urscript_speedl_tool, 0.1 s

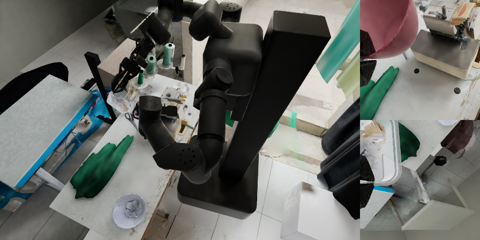R -309 697 696, -60 58 -55, -71 -70 3, 2. L -177 846 638, -22 89 41, 1 42 -91, 4. Camera 1197, 0 80 60, 100 0 0

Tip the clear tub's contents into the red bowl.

speedl(in_tool([0.049, -0.016, -0.044, -0.34, 0.16, -0.33]), a=5) # right
rq_move(255) # right
speedl(in_tool([0.000, 0.000, 0.000, 0.00, 0.00, 0.00]), a=5) # left
rq_move(255) # left
